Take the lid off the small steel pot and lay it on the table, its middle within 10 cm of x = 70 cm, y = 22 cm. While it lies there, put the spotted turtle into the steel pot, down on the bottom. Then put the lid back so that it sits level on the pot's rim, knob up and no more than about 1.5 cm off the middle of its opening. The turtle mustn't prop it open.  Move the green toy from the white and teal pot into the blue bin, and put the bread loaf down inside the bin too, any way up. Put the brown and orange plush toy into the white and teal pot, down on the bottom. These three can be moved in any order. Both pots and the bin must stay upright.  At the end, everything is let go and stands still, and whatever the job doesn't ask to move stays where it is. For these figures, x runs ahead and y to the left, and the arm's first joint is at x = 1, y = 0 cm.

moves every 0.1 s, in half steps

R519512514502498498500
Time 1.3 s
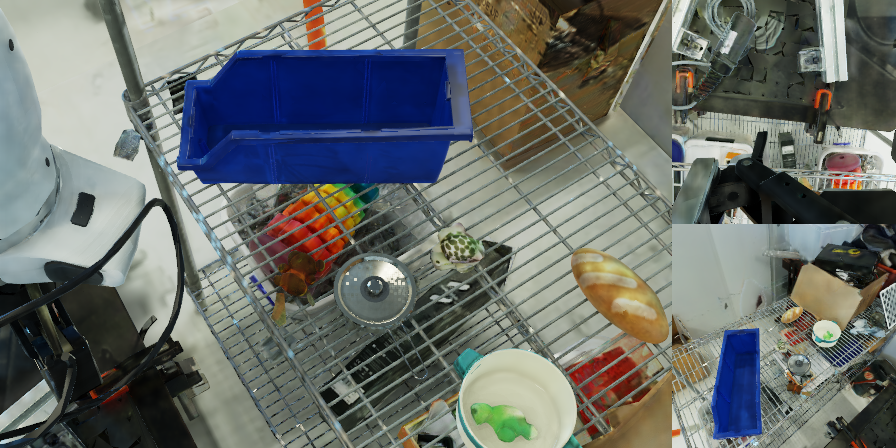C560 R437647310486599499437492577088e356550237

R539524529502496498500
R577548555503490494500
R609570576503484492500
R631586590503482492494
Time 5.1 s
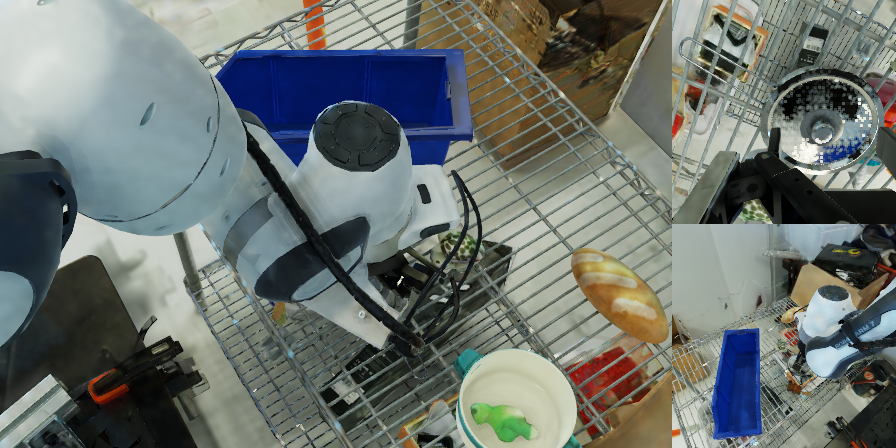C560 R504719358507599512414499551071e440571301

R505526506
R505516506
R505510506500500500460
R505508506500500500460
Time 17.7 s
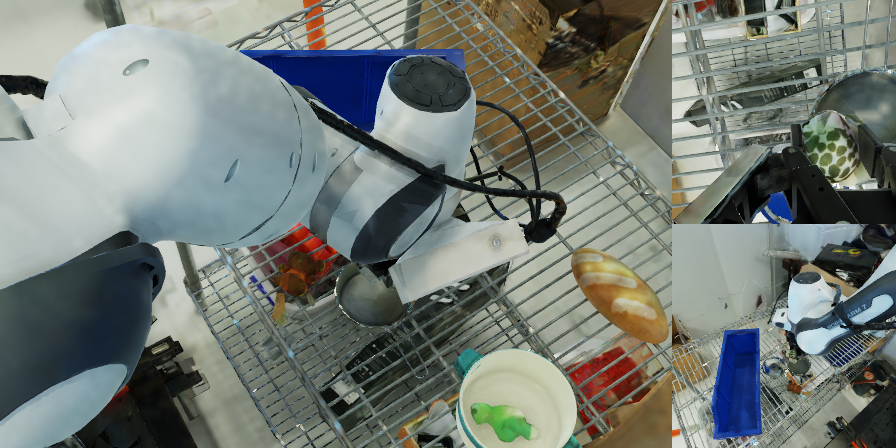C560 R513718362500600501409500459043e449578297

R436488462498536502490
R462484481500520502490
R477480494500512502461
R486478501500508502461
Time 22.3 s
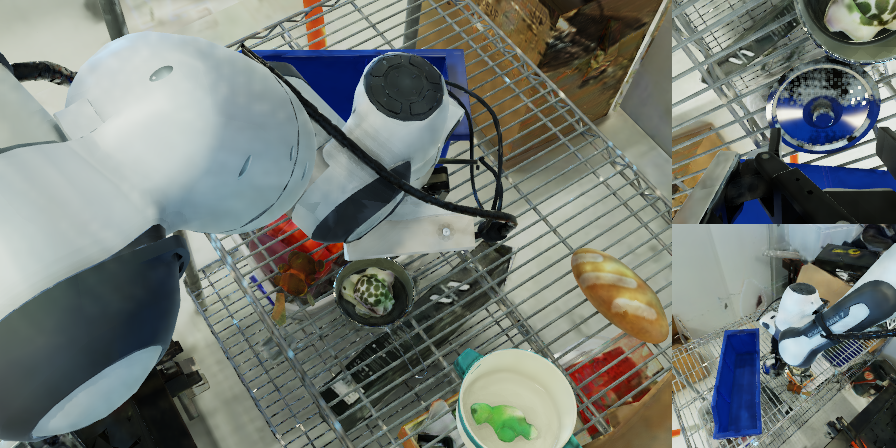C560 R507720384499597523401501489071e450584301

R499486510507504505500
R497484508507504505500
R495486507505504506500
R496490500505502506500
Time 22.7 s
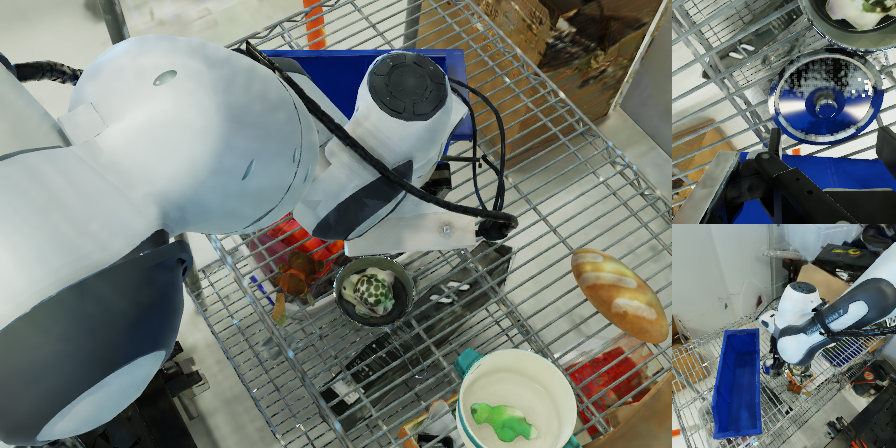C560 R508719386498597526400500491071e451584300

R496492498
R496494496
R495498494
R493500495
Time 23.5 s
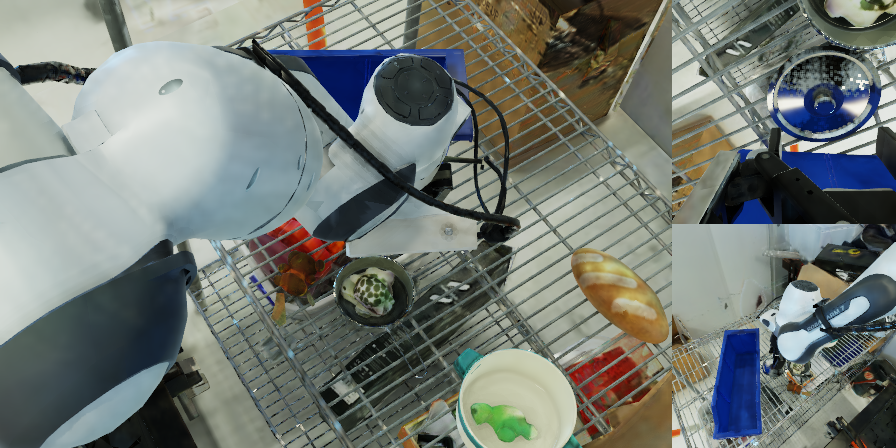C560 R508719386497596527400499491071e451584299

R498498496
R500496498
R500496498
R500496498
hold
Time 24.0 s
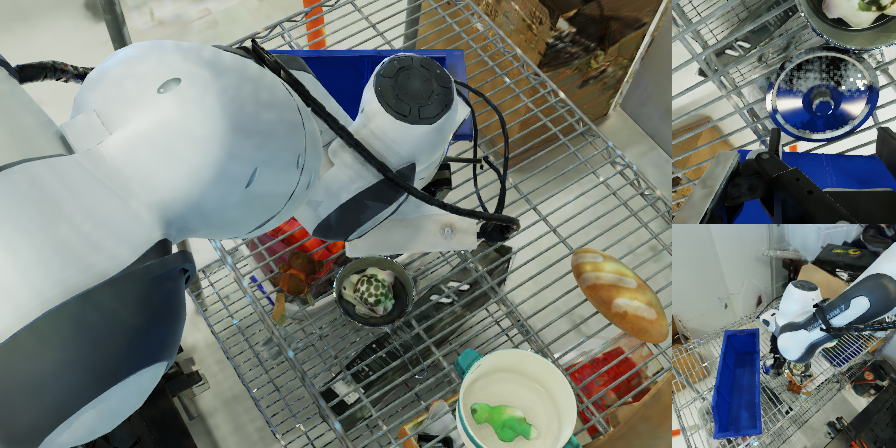C560 R507718386496596526400499490071e451584299

hold
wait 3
R502514502
R504528504
R504542504
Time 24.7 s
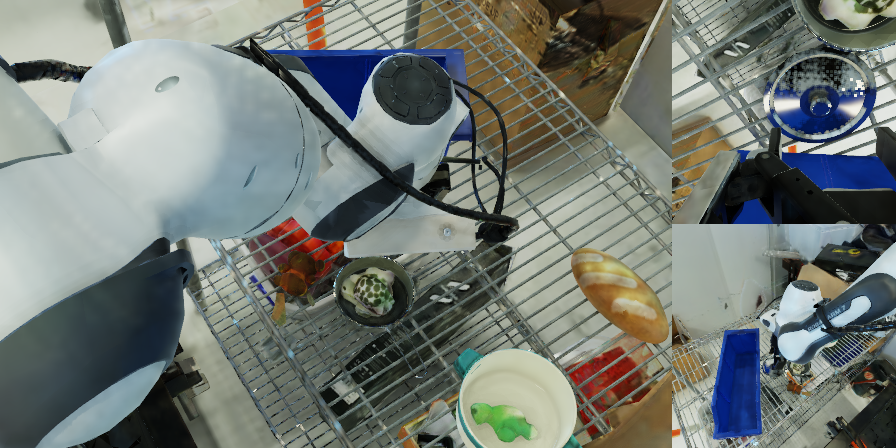C560 R507719385496596526400499490071e451584299

R505554506
R507558507
R511556511
R515544513
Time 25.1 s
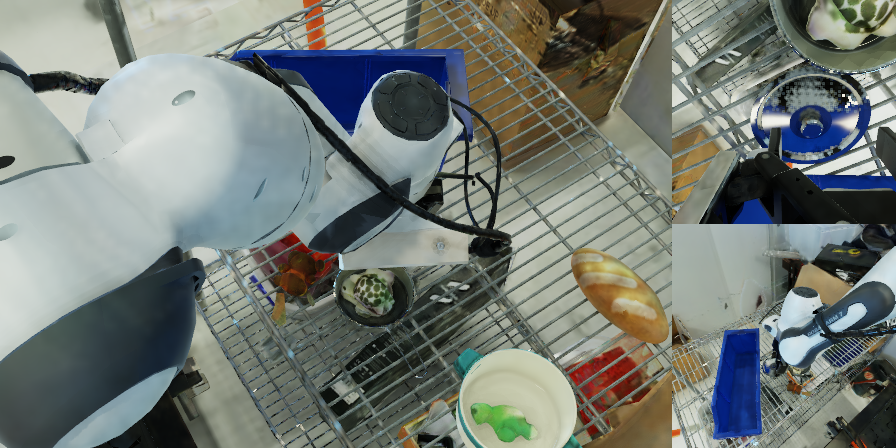C560 R505724384494597525401496491071e452586299

R515536513503500494500
R517528514503500492500
R518522516503500492500
R518518516503500492460
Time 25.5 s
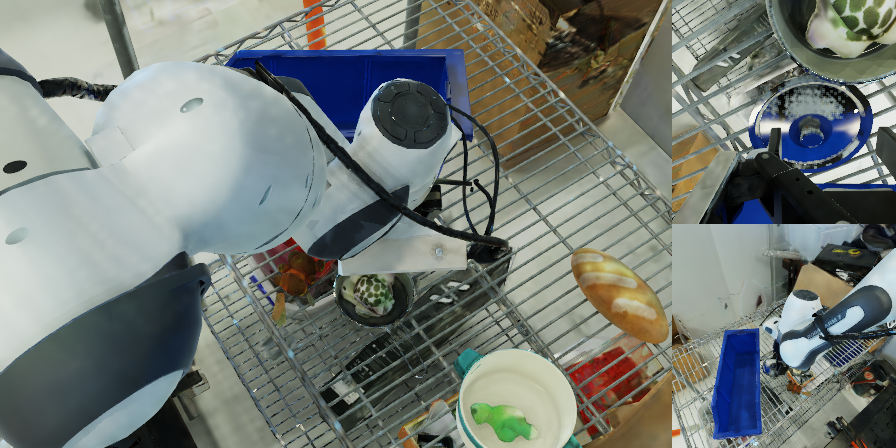C560 R505726383494597525401496491069e453587300

R518518516503500492460
R518518516503500492460
R518518516503500492460
R513518515501500494460
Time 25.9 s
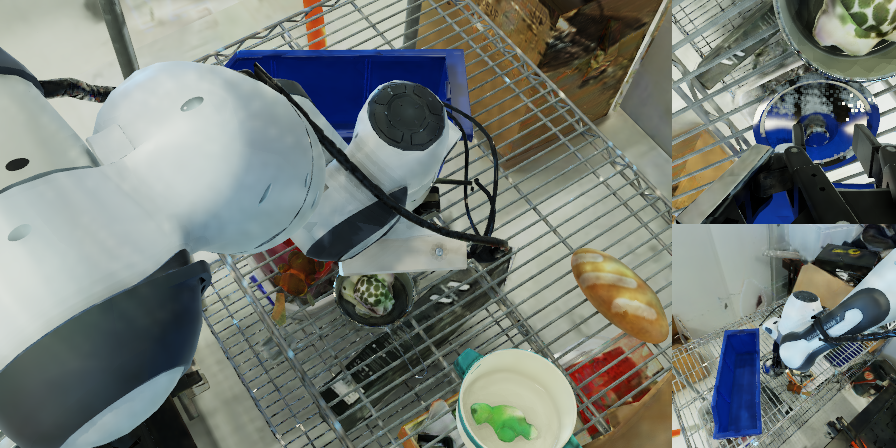C560 R506727384496597526400498491035e453588300

R511514513502498496460
R509508509500500498470
R506502503500500500479
R502502498498500500483
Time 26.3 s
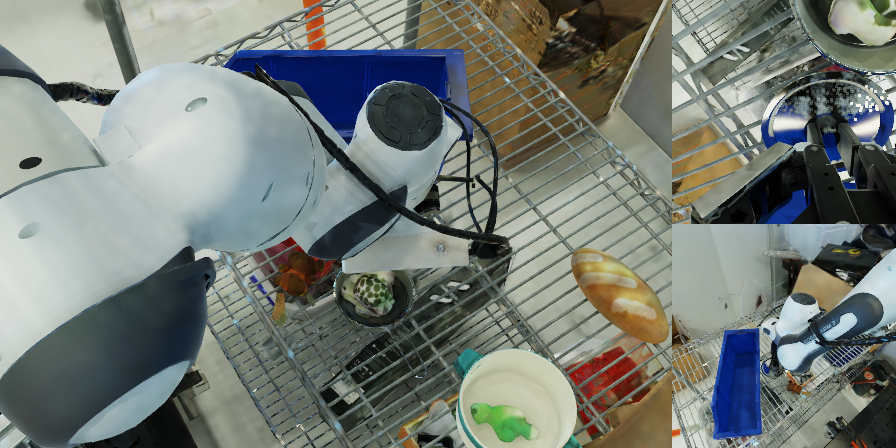C560 R507728386497596527400500491018e453590302

R500502496498500500483
R497502494498500502483
R497504494
R497502494
R497502494
R497502494
R495484494
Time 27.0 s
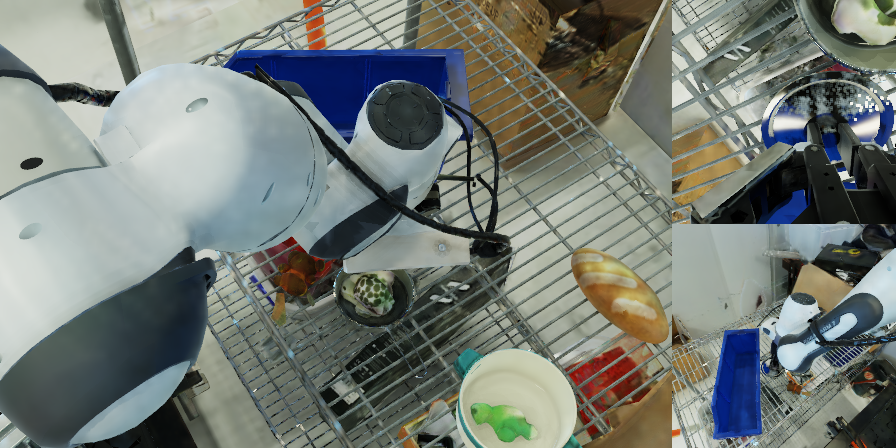C560 R507728386498596526400500490018e453590302

R492464497
R491420491
R491376485
R487372441
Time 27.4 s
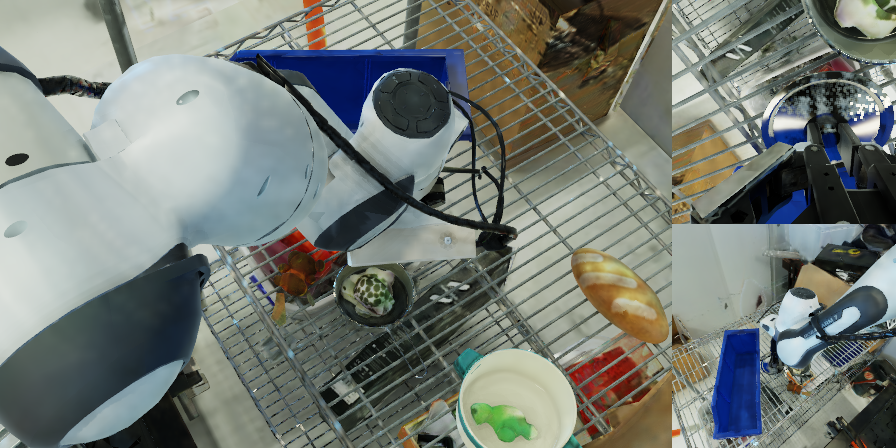C560 R508722386497597526401500490018e452586300

R478384394
R468424364
R461458355
R462480389
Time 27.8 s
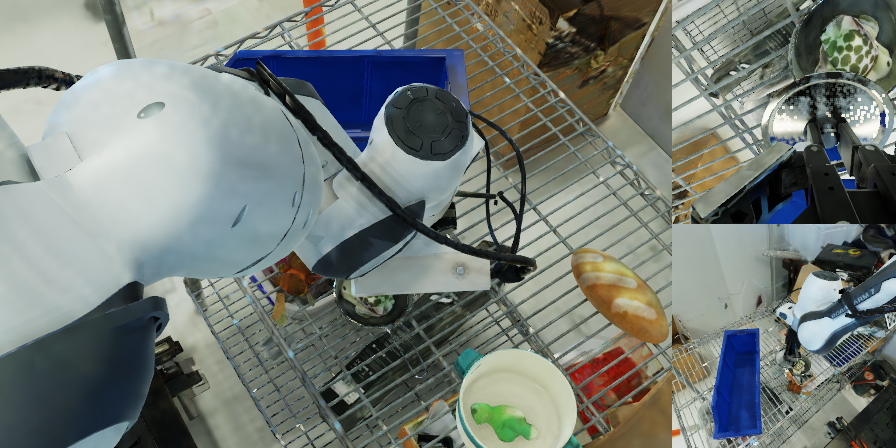C560 R509714369496597524400498492018e450576290

R465492429
R469486471506496497490
R475480494508496495490
R480472506508498495490
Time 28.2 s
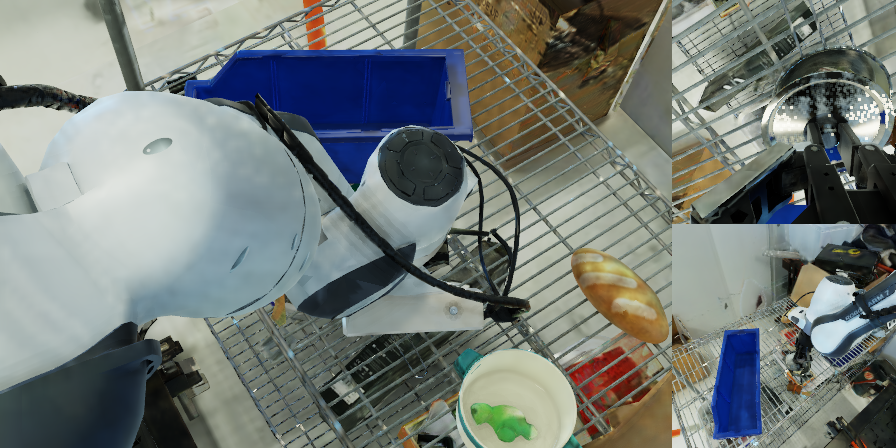C560 R506717362495597523400497491018e451574287

R487470507508498495490
R490470503506498495490
R490470501506498495490
R490472499
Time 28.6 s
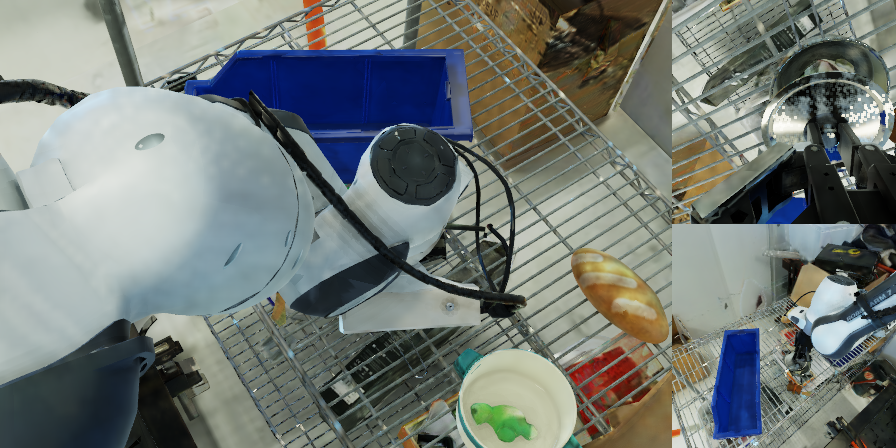C560 R505715363496597525400499490018e450573286

R492480497
R494488497
R498498498
R500504502
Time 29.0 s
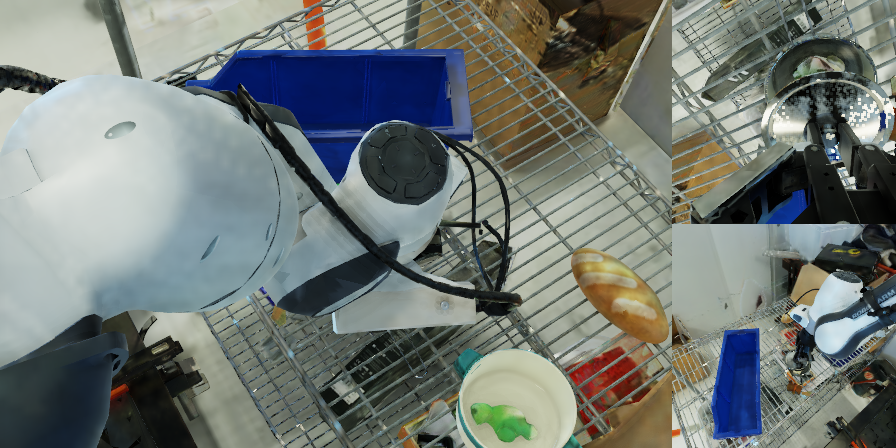C560 R504712362497597526400499490018e448570285

R502506504
R505506506
R505506506
R505506506
R505506506
R505506506
R505506506
R505506506
R505504506
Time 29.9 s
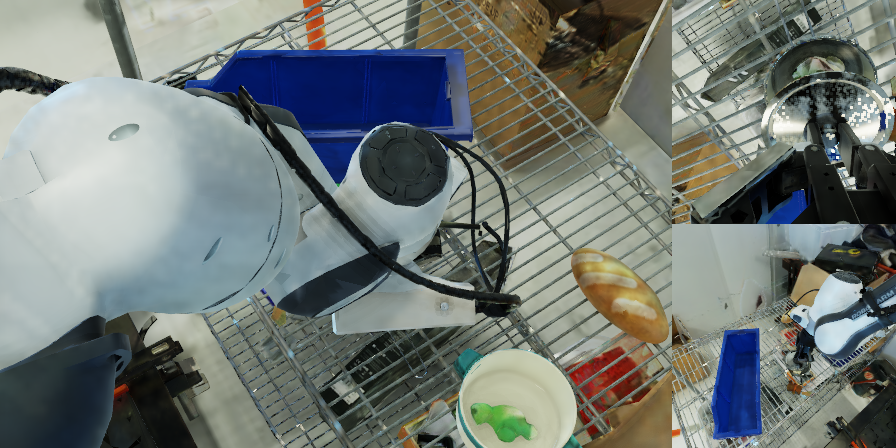C560 R504712362497597526400499490018e448570285

R502502504
hold
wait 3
R501508488
R502516478
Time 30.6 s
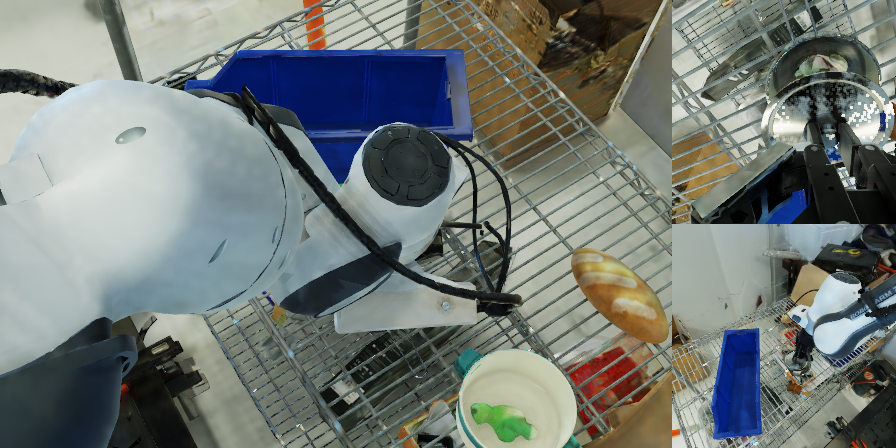C560 R504713362497596526400499490018e449571285

R501524472
R503532468
R499530472
R498526476
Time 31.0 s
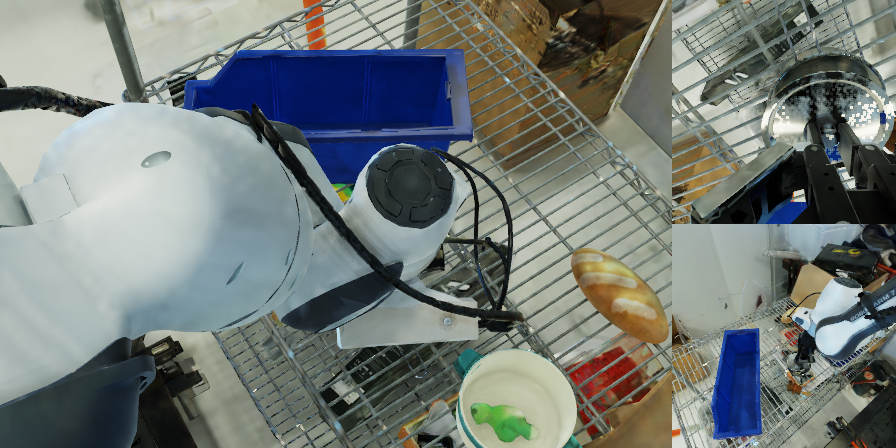C560 R505717360496596527400499490018e451573285

R496518482
R497512486
R497510488
R499510488
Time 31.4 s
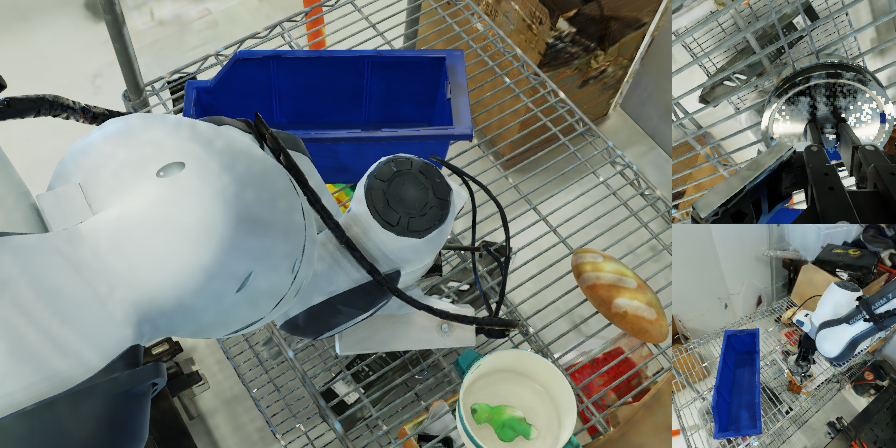C560 R505719360496596527400499490018e451574285

R497512488
R497512488
R499510488
R499508488
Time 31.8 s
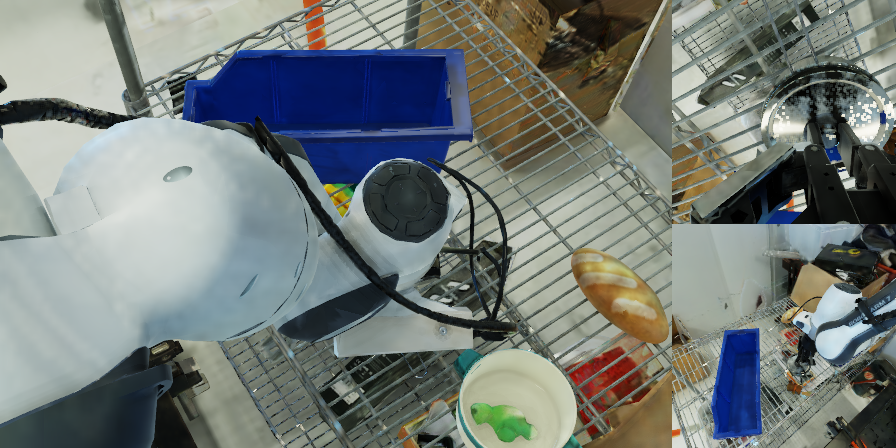C560 R504720360496596527400499491018e452575285

R499506488498500498530
R501504488498500498530
R501502488498500498530
R499500490498500498521
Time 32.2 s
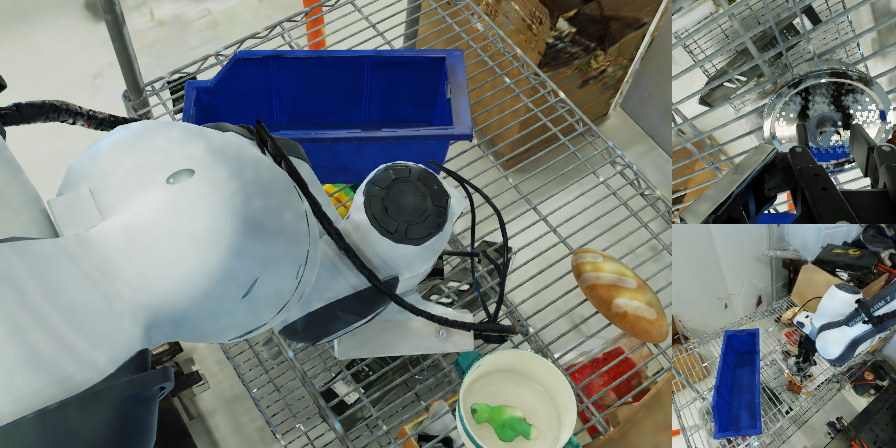C560 R505720359496596527400499491040e452575285

R495476488496496498513
R491452489496494498500
R524432458488470497500
R555416423480448498500
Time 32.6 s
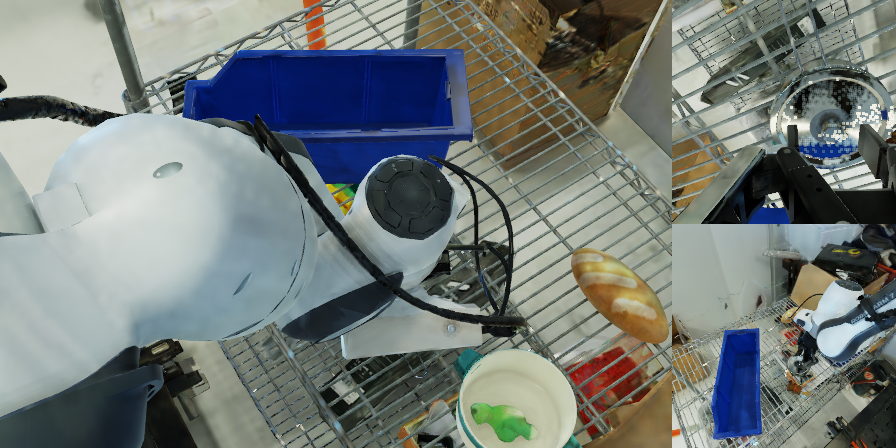C560 R506718359497596526401501487048e451574285

R590426387472432499500
R616442365470426501500
R626468358470422501506
R626488360470420501506
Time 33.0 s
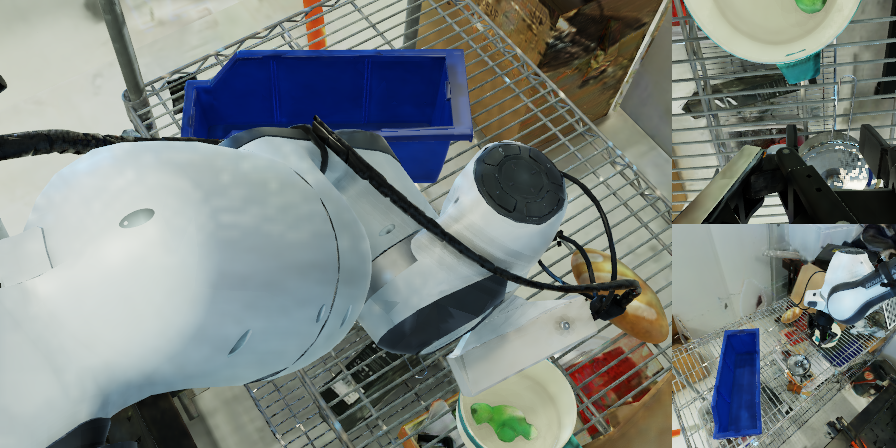C560 R523708338493599509414499449051e451571278

R615506379472426503506
R605518396474432502500
R578526427480448504500
R556528449484462503500
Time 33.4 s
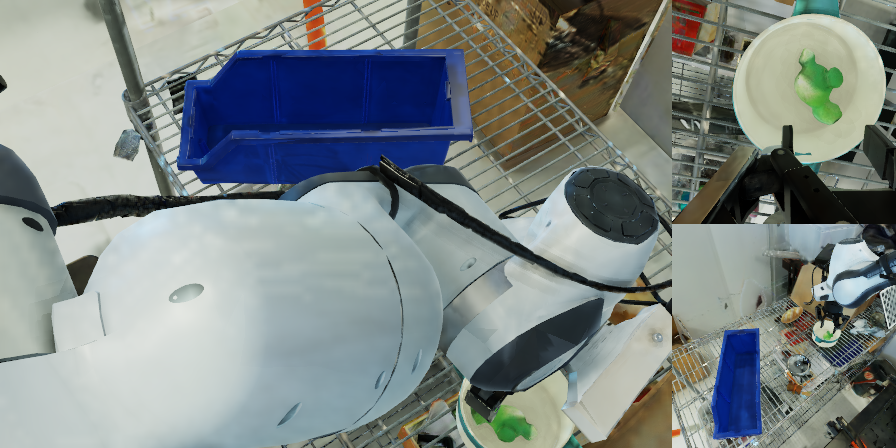C560 R537710323494600495435492424055e456576275

R532520473490478505500
R517510484492488505500
R507500491494496505500
R505496491494498505500
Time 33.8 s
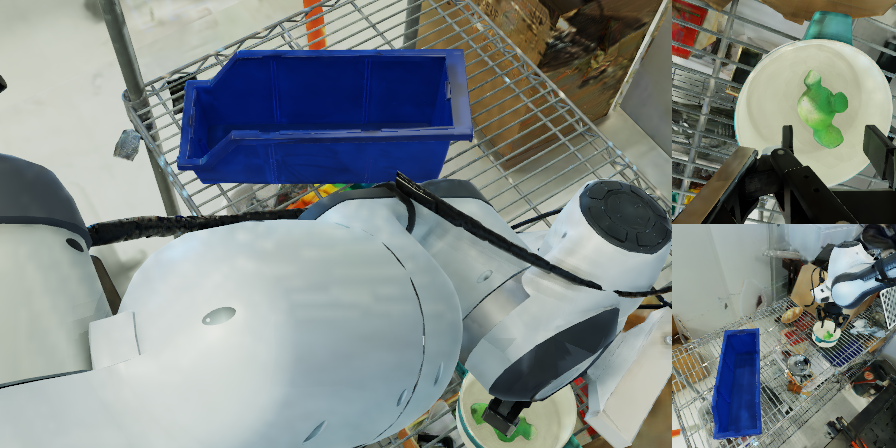C560 R540712321494600493440491420055e458580275

R503494492494500503500
R501494494494500503500
R502496496
hold
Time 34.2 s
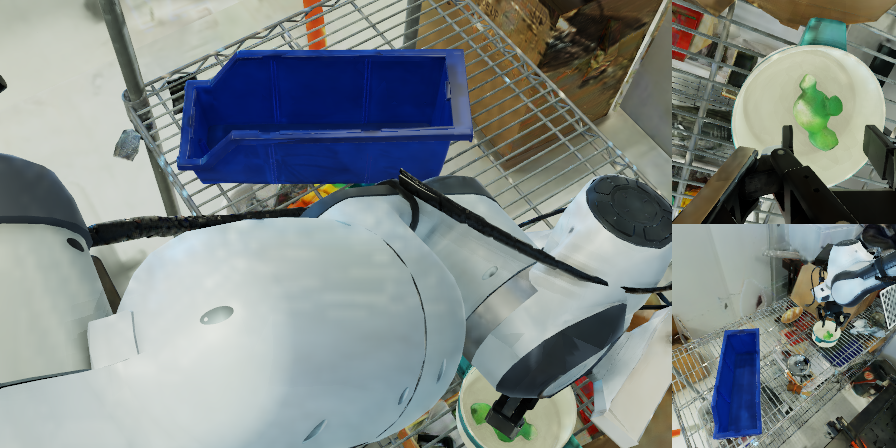C560 R540711320493599491441489420055e458580275

hold
hold
hold
hold
